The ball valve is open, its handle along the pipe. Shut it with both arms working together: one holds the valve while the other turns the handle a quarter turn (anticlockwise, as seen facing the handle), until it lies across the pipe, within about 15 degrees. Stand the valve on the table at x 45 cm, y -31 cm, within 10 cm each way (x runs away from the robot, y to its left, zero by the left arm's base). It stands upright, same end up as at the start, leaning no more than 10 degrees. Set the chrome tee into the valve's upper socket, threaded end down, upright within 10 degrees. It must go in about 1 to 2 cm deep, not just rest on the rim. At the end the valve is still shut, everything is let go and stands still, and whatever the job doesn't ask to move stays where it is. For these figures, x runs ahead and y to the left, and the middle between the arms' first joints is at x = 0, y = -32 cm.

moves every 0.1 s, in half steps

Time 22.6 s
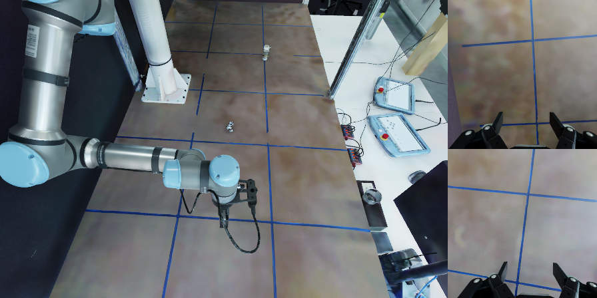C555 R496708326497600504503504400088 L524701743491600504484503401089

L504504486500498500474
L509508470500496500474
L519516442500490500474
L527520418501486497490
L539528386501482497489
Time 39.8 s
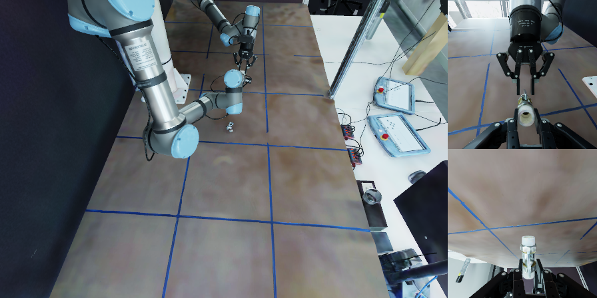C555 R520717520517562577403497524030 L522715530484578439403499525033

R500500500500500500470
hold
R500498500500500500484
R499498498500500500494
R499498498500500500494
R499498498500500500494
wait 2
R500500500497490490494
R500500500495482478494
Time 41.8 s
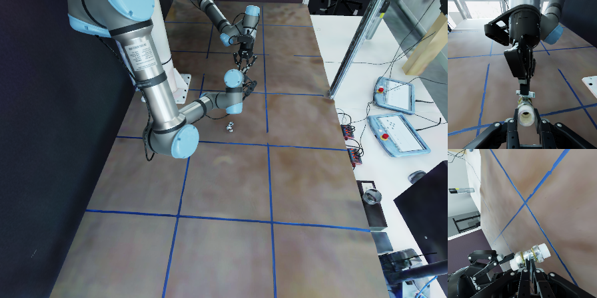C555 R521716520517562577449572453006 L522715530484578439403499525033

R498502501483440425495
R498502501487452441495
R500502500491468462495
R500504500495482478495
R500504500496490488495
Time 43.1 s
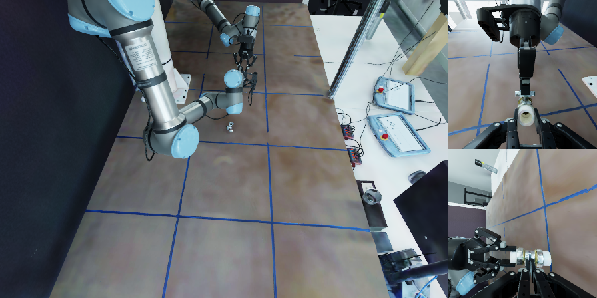C555 R521717520517562577486579440006 L522715530484578439403499525033

hold
hold
R497502499499500503523
R497502499499500503523
R497502499499500503523
R497502499499498503523
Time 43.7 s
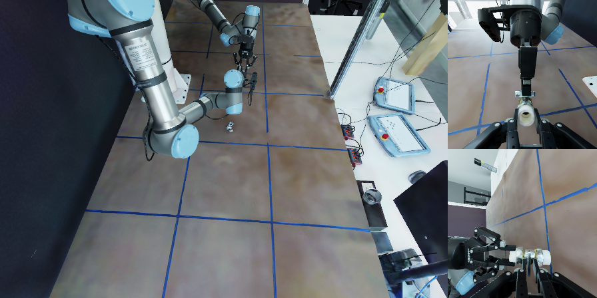C555 R520717520517562577486579440023 L522715530484578439403500525033

R498492488500500500510
R497482477
R494466455496504502500
R491452439491506505500
R484456409477514512500 L498510501516500496490
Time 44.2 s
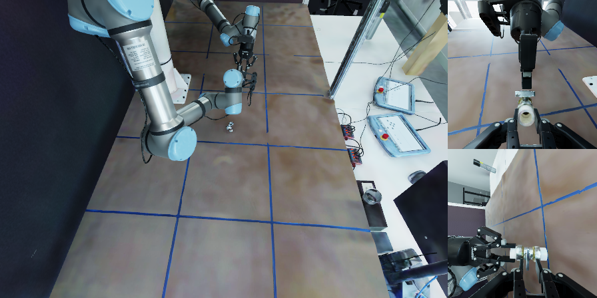C555 R519714515517563575484577438028 L522715531484578439403499525033

R477462383465522519500 L498518501534500491490
R468484354451532526524 L498528501552500486490
R459502332442538531524 L495536498566500483490
R455520320436542534524 L496540502574500481490
R453530317434542533524 L496542505579502478490
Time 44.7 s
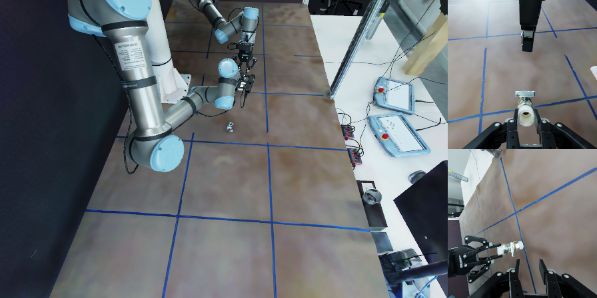C555 R514713494517582554464556425047 L523721531490592462403499523033

R454534323435542532510 L495540507577502479490
R456536331439540530500 L495538507574502481490
R460536347445536529500 L494534506554502487490
R464538359449534527500 L495532503536502492490
R468538379454530524500 L494528501520502496490
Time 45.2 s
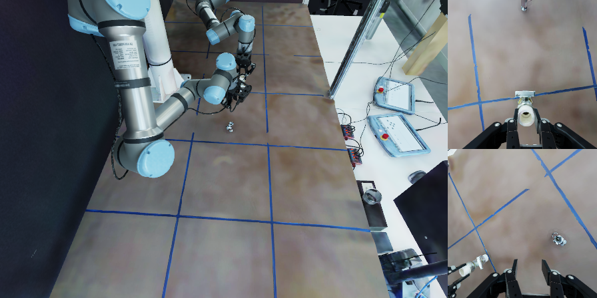C555 R508719470510597523442524422052 L523726532498600494403500524033

R473540394459526522500 L496522500510502497490
R478538412465522519500 L496516497
R481538426470518516500 L496510497
R488532443476514510500 L496506497
R490526455481512508500 L498502496
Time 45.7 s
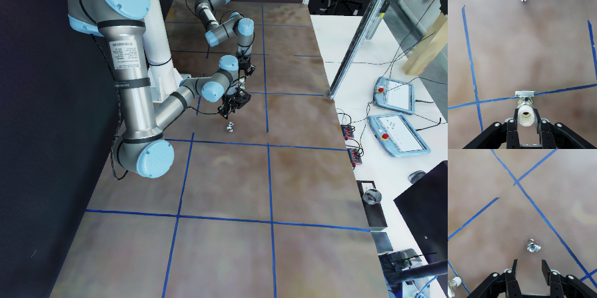C555 R504724457502600505432505427052 L523729532499600498403500524033

R495520469487508505500 L498500496
R497512481491506505500 L498500496
R500508491495504503500
R500504496
hold
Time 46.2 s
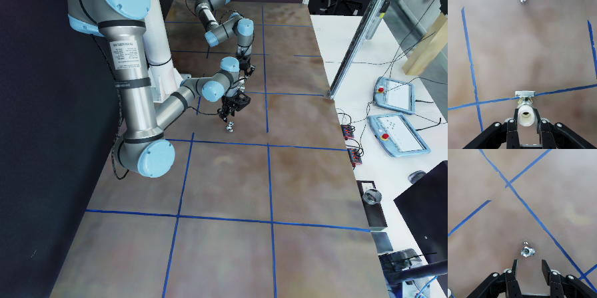C555 R503726454500600500430500429052 L523729531499600497403500525033

hold
hold
hold
R509512500 L500500500500500500529
R515526499 L500500500500500500529
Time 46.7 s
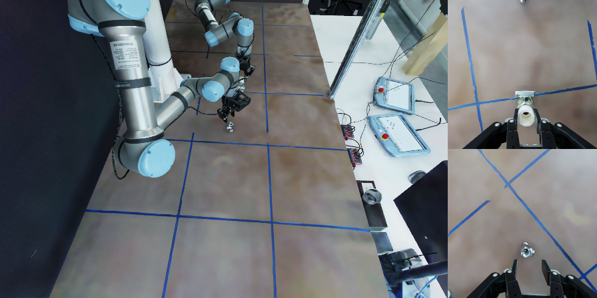C555 R504727454499600499430499429052 L522729531499600497403500525033

R519540497502502499500 L500500500500500500529
R521552498502504499500 L500500500500500500529
R517554498 L501484502500500500522
R511552499 L501470502500500500506
R504544500 L502444512
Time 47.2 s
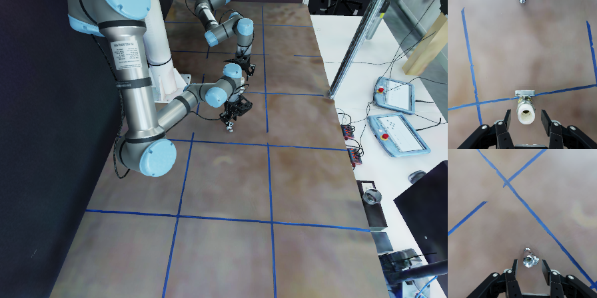C555 R506734453500600500428500430052 L522728531499600498403500525062

R503538501 L507422521
R500526500 L518426563492500502500
R500516500 L527438603484500504500
R500508500500500500460 L538462645476500506500
R500504500500500500460 L545480675470500507500
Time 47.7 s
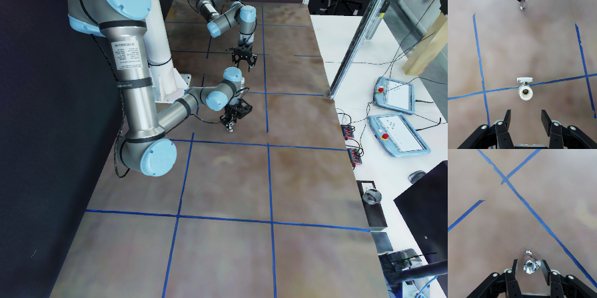C555 R507738453500600500428500430052 L525718542498600492403500525062

R501502502500500500460 L549492691466500509500
R499500503 L551498699464500510500
R499498503500500500463 L547502692466500509500
R498498501500500500476 L544502682468500508500
R498488501500500500476 L538502661472500506500
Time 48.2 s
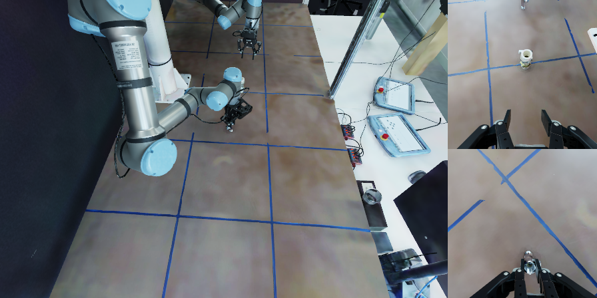C555 R507738453500600500428500431024 L533718570493596474403500525062

R500478500500500500476 L534502641476500506500
R500460500 L527504615480500506500
R500444500 L522502593484500504500
R502438499 L516502564490500503500
R502436499 L511502542494500501500
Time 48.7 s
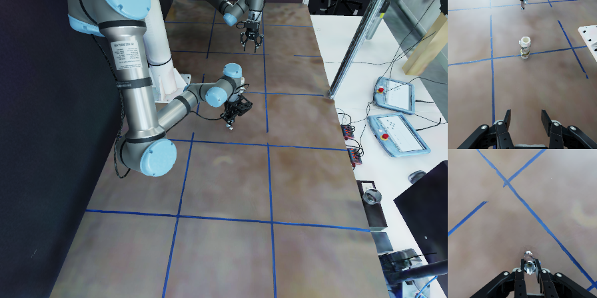C555 R506732454500600500428500430024 L537719586491593465403500525062

R501452497 L506500524
R502466499 L503500514
R502480499 L502500508
R502488499 L501500506
R502492499 L502500504
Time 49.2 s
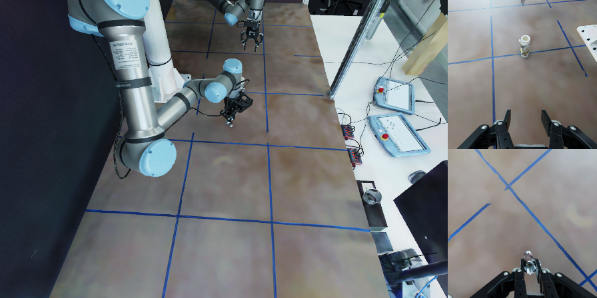C555 R506728453499600500428499431024 L537719588491593464403500525062

R502494499 L502500504
hold
hold
hold
hold
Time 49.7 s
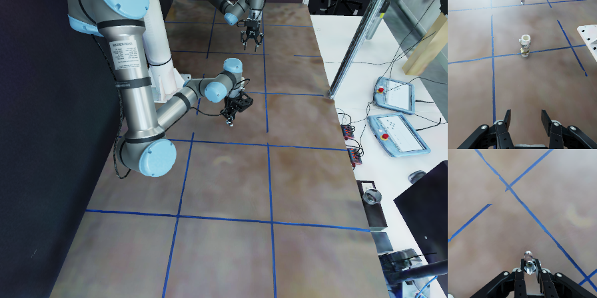C555 R507727453500600500428500430024 L537719588491593464403500525062

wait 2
R503498514
R506492528
R509482556
R514474578
R520464611
R526456635
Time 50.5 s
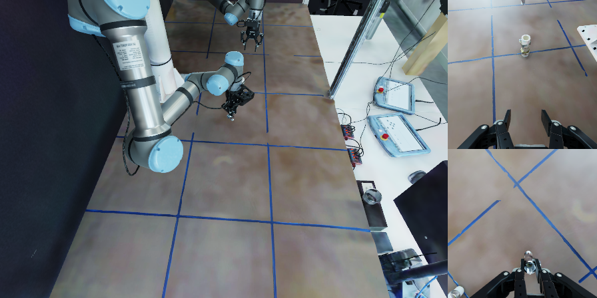C555 R509724463500600500428500430024 L537719588491593464403500525063

R531448660
R535440678
R536438684
R535436685
R533440677
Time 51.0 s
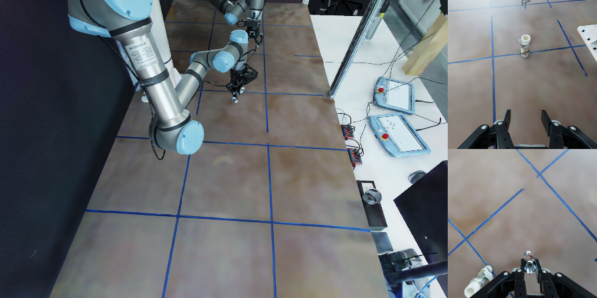C555 R514715488500600500428500430024 L537719588491593464403500525063

R531444669
R530454659
R528462648
R526474635
R523484626
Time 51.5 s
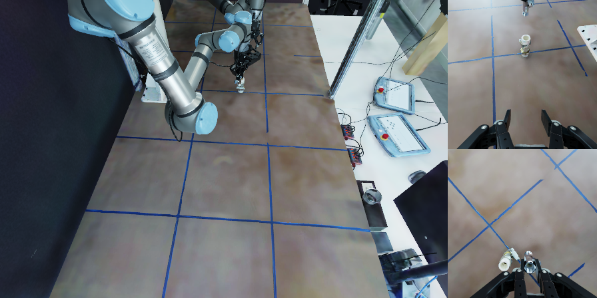C555 R519708512500600500428500430024 L537719588491593464403500525063

R520496611
R518504602
R514508586
R512510575
R509510561
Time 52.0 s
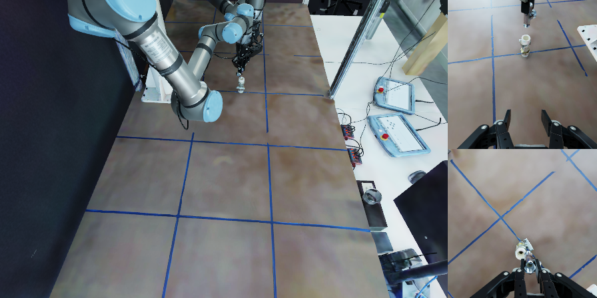C555 R522708526500600500428500431024 L537719588491593464403500525063

R507510548
R506508533
R502506521
R502504512
R499502507
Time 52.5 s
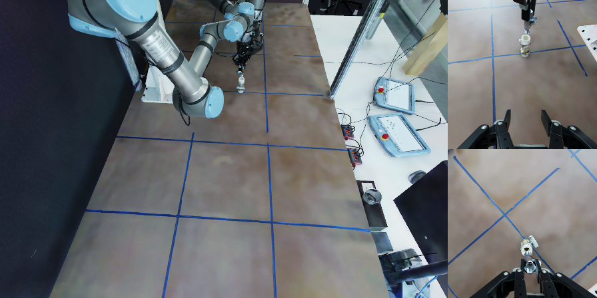C555 R522709531500600500428500431024 L537719588491593464403500525063

R498502505
R499502503
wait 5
R502506499
R504514500
R504522500
R504528498
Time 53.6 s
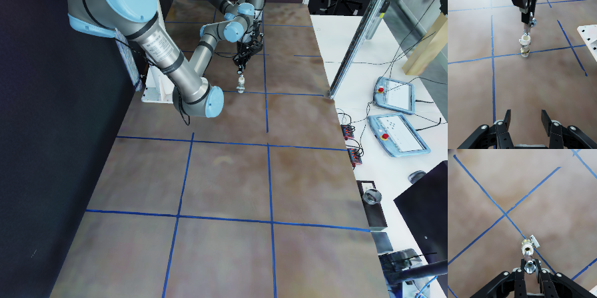C555 R523710532500600500428500430024 L537719588491593464403500525063

R504532498
R502534495
R502532495
R500528496
R500520496
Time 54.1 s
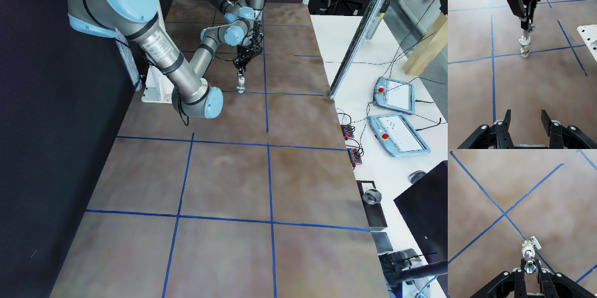C555 R523714532500600500428500430024 L537719588491593464403500525063

R500514496
R500510496
R500506496
R500504496
hold
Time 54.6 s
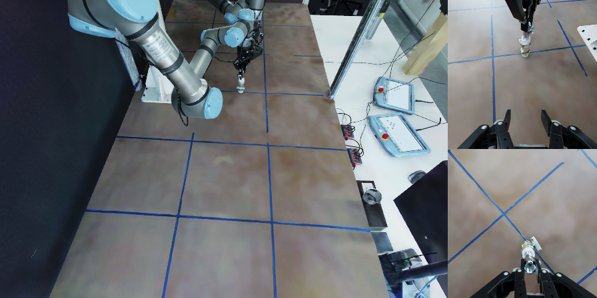C555 R523716531500600500428500430024 L537719588491593464403500525063

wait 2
R500504500
R501510502
R501514502
R499516503
R499514503
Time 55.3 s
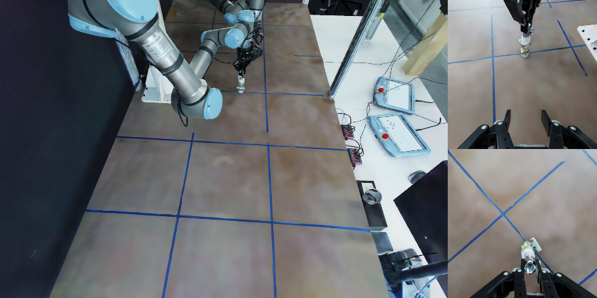C555 R523717531500600500428500431024 L537719588491593464403500525063

R498510501
R500506500
hold
hold
hold
hold
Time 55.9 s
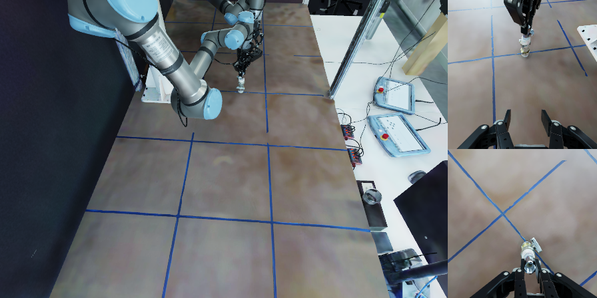C555 R523718531500600500428500431024 L537719588491593464403500525063

R501498502500500500529
R501498502500500500528
R501498502500500500528
R500498500500500500528
R499486503500500500520
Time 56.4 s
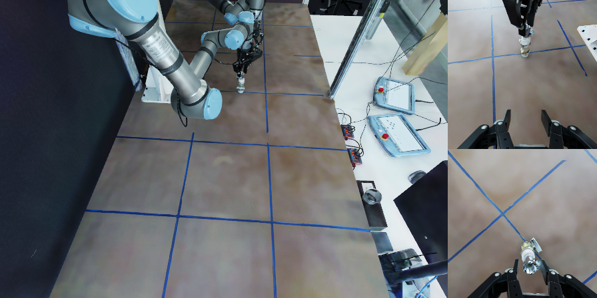C555 R523719531499600500428499431050 L537719588491593464403500525063

R499476503500500500505
R499456503
R501438502
R503424501
R503414501
